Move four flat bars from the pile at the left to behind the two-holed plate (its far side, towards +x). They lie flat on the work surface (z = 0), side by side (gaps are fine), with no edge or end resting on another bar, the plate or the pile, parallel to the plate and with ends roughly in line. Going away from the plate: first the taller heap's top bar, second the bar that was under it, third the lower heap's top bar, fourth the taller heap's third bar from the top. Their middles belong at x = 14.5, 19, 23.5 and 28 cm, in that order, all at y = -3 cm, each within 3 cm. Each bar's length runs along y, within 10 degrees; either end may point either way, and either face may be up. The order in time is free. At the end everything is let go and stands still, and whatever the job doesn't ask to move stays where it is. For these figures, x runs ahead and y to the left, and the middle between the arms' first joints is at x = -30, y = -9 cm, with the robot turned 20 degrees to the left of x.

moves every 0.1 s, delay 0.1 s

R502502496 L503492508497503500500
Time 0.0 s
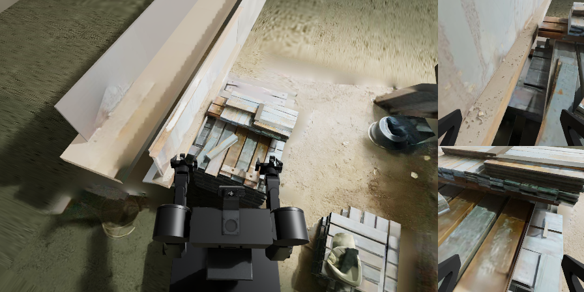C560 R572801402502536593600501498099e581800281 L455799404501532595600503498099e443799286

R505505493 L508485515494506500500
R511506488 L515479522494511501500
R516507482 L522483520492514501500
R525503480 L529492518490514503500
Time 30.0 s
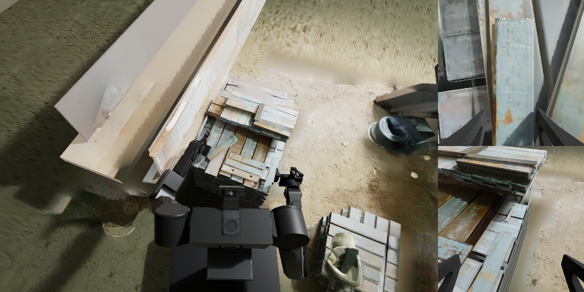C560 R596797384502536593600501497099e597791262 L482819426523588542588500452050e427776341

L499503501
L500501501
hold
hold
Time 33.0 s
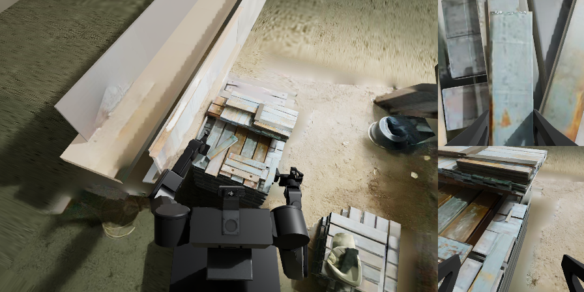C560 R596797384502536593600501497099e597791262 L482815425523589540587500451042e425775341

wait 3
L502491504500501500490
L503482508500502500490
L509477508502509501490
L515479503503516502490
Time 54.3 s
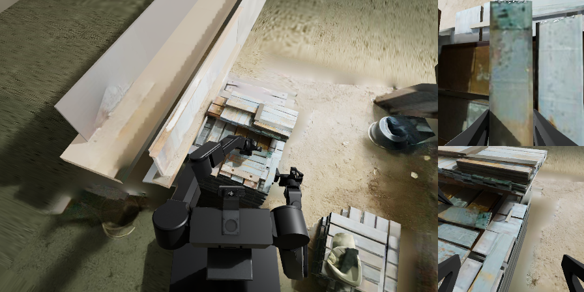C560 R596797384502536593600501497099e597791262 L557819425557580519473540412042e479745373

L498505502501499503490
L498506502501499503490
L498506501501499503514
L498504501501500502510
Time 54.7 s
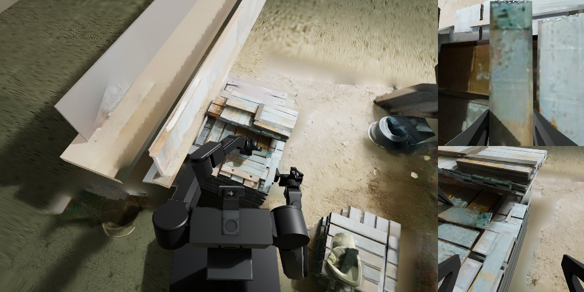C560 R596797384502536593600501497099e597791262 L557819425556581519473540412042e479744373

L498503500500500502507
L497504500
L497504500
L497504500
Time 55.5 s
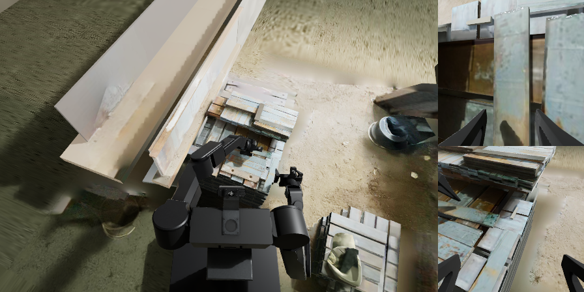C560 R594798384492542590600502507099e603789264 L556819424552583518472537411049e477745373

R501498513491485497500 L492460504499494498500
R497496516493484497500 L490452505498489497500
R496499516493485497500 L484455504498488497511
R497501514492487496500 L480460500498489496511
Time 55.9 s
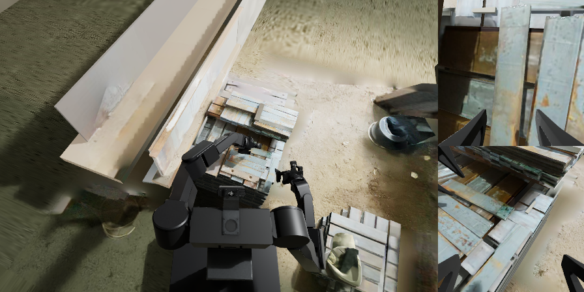C560 R593797387476552582596501527099e615784271 L550810422547586519482530406051e468747373

R498501512494491497500 L483469502499492496506
R498499512496491497500 L479475503500492496509
R496501510495489498500 L474478502499489497508
R498500512495490497500 L469481501500489497505
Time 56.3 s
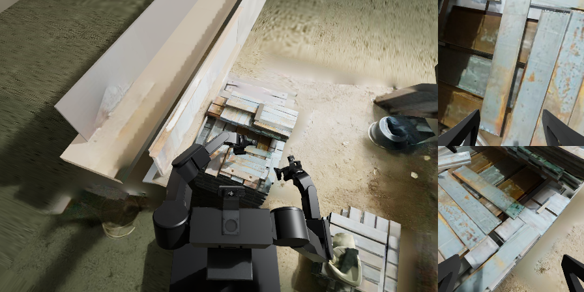C560 R590798391464561571590501544099e623779281 L539804419545587519497523403066e454754369

R499500513495491496495 L466484502499489497508
R497500512494490496495 L468482501499490496508
R498499512494489496500 L467482502500489496505
R501498509498494497500 L480483504502493497500
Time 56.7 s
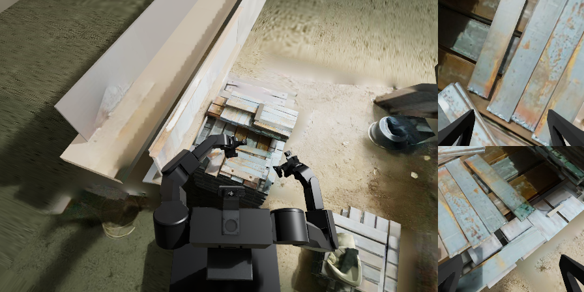C560 R588798394457568559582501558095e628775291 L525804416544588520512516402073e442760363

R501502509497495497500 L479484504501493498507
R496506507495491496500 L474482503499490497507
R497503513496490496500 L466482501500489496500
R502500510498495497500 L473487506501492498500
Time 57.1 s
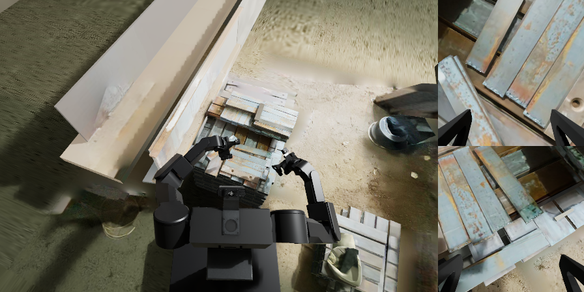C560 R587799397454573551574500567095e630771299 L515804413543588521523512403080e433763357

R501508509496494497500 L477485504500492498500
R497516509494489495500 L476482502499489496500
R499513513496491495500 L474483502500490496500
R500519513496491494500 L468488504498487497500
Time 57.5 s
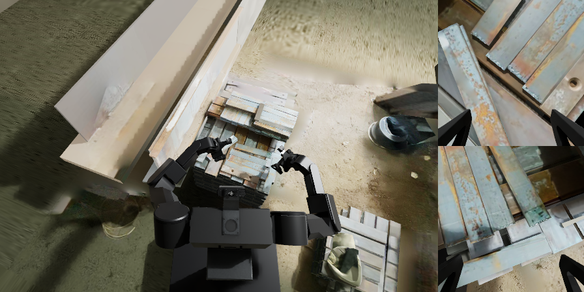C560 R586803400452577541566500576095e631769308 L504804411543588521534506406080e425766351

R497530510494487493500 L473484505498484496500
R499520509495493496500 L485483504501490497500
R497517509496494497500 L492485505502494497500
R495520505497490495500 L495484508502494497500
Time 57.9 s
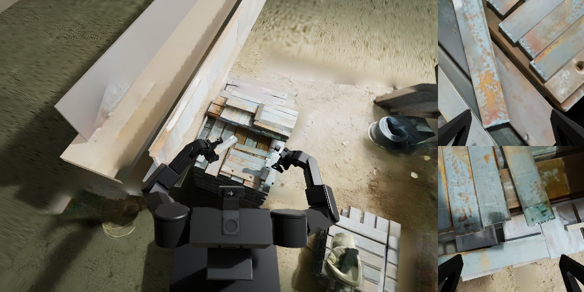C560 R586811402454584529553499585095e629766317 L497804410542588523547500412080e420768346

R494519508496492496500 L494484508501494497500
R494510505498495498500 L494485508502496498500e493491503
R497510504499497498500 L496486509503498499500e493489506
R497510502499496499500 L496486509503499501500
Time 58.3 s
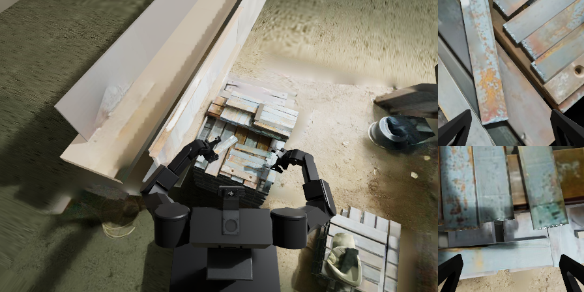C560 R586817403457587523546499589095e627766322 L495804409543587523551498414080e419768344

R495509504499497499500 L500483511503499500500
R495508504499497499500 L500482512504499499500
R495507503499497499500 L500483511504499499500
R496505504 L500488507
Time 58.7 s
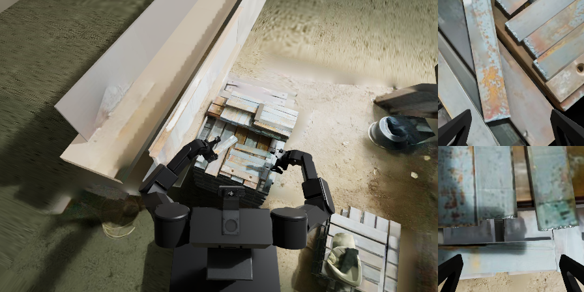C560 R586821403457588520542500591095e626766324 L496802411543587525551499414080e418767345

R496504503 L499493504
R495506503 L499497503
R496504503 L499498502e497493504
R495501502 L498499502e497494503
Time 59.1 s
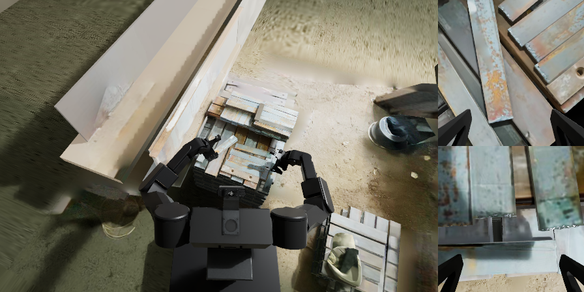C560 R586823403458588520542500591095e626766324 L496801412544586526552500414080e418766346

R495499503 L498500500
R495499503 L501501499
R495499503 L502501498
R495499503 L502501499
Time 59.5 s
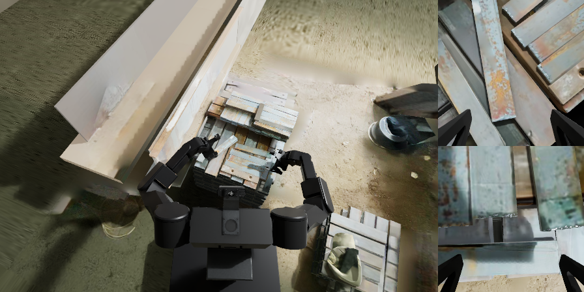C560 R586823403458588520542500591095e626766325 L495800412543586527552500415080e417765346

R496499502
hold
hold
hold
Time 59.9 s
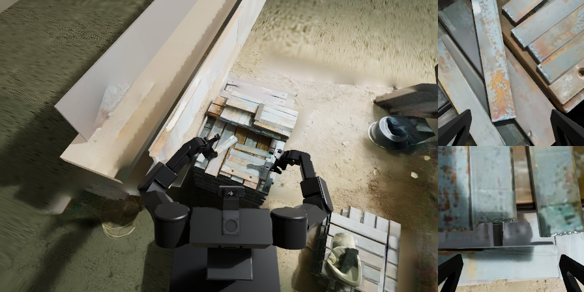C560 R585823404457588519542500591095e625766325 L495800412543586527552500415080e417765346

R494502502
R489503503500501500500
R489502502
R491500501
R493499502500501500500
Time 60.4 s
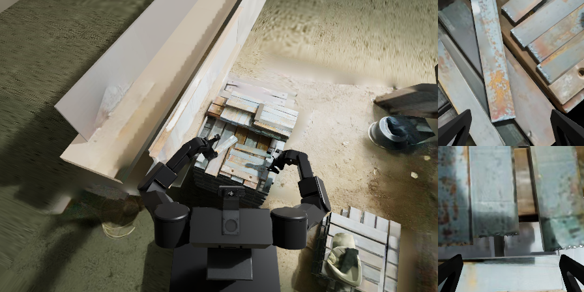C560 R582824405458588519542500591095e623768326 L495800412543586526552500415080e417765346

R493499501
R490498501
R491498502
R492498501
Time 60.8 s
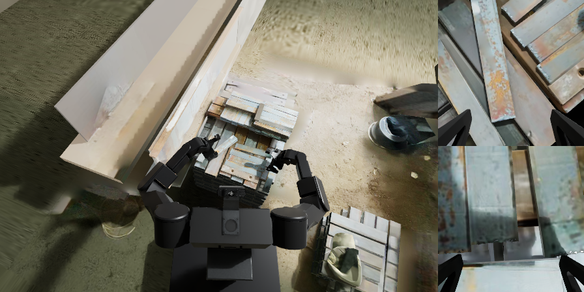C560 R580824406459589520543500590095e622768327 L495800412543586526552500415080e417765346

R491497502
R490497502
R489496503
R489496502
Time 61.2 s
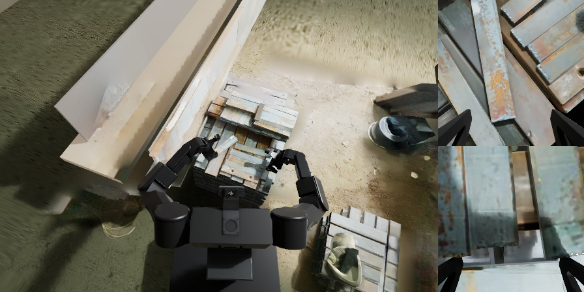C560 R580825406460589519544500590095e622768327 L495800412543586526552500415080e417765346

R490496502
R491496502
R491496501
R492496501
R492496501
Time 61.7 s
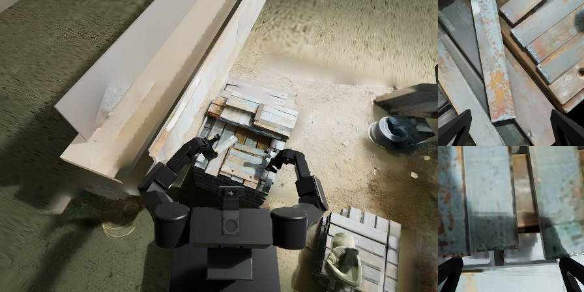C560 R579825406459589519544500590095e621769327 L495800412543586526552500415080e417765346

R493497501
R495498501
R497498501
R497498501
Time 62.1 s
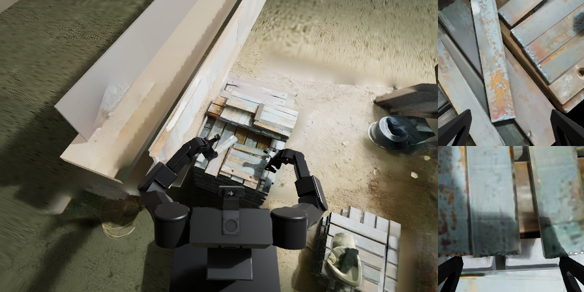C560 R578824406458589519543500590095e621769328 L495800412543586526552500415080e417765346

R497499501
R498499501
hold
hold
hold
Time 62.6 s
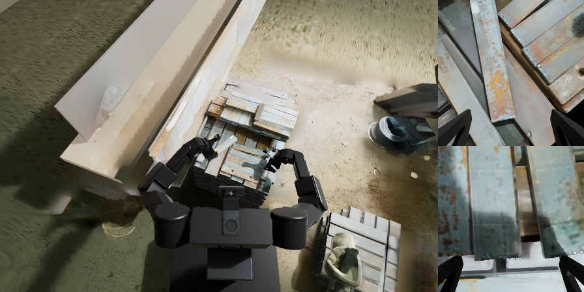C560 R577824406458589520543500590095e621769328 L495800412543586526552500415080e417765346

hold
R505500497
R509501495
R518495493
R529489490
R536479489
R545474490500504497500
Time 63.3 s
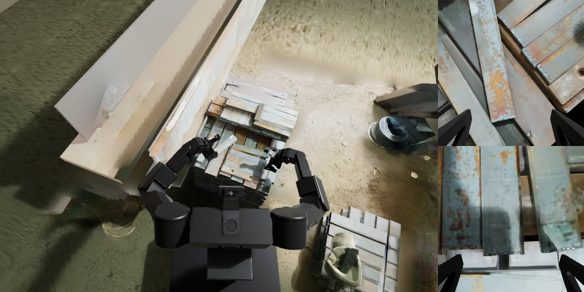C560 R579818405454587519541501591095e624766326 L495800412543586526552500415080e417765346

R543473490500503496500
R538477489499502496500
R529484491499502497500
R524489493499502497500
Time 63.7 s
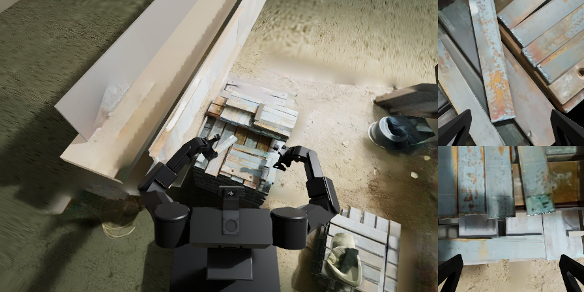C560 R588807402455587520542500591095e631761323 L495800412543586526552500415080e417765346

R518496494499502498500
R516502495499502497500
R516504495499503497500
R515503496499503498500
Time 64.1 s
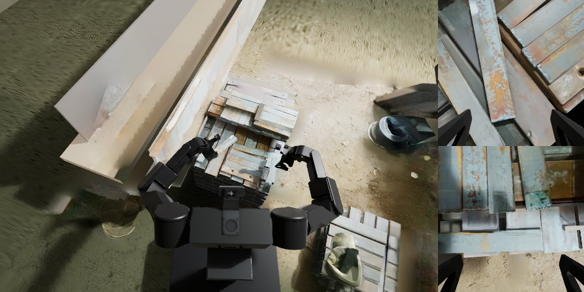C560 R589805402455587520541500591095e632759321 L495800412543586526552500415080e417765346

R516503496499502498500
R517503497499502497500
R514503497499503498500
R508504498
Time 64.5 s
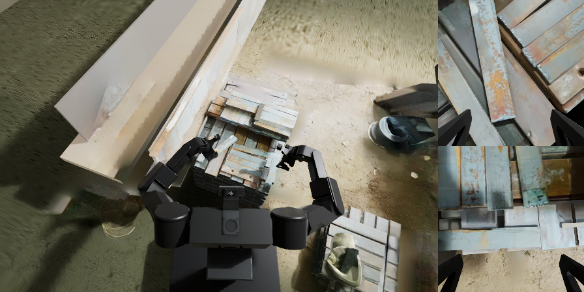C560 R591804402456587522542499591095e633759321 L495800412543586526552500415080e417765346

R504505497
R503503498
R502501499
hold
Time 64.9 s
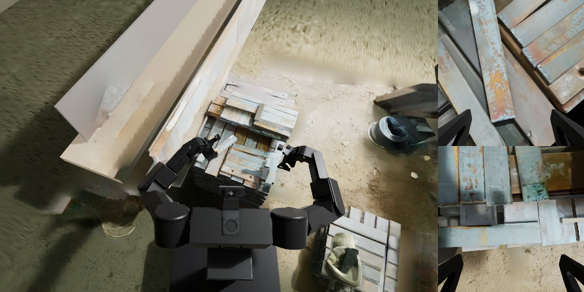C560 R592805401457588521543500590095e633759320 L495800412543586526552500415080e417765346

hold
hold
hold
hold
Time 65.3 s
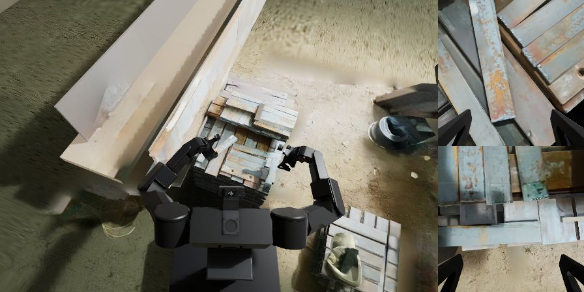C560 R593805401457588521543500590095e634759320 L495800412543586526552500415080e417765346

hold
hold
hold
hold
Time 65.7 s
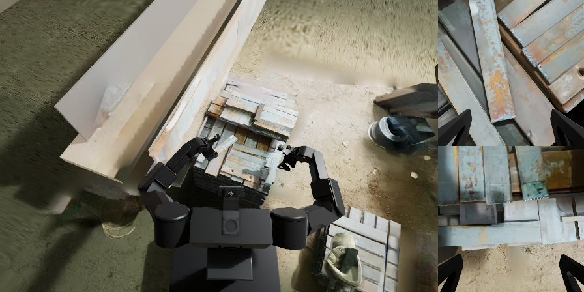C560 R593805401457588521543500590095e634759320 L495800412543586526552500415080e417765346

hold
hold
hold
hold
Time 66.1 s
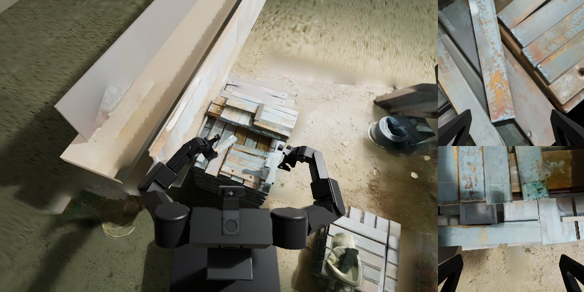C560 R593805401457588521543500590095e634759320 L495800412543586526552500415080e417765346

done
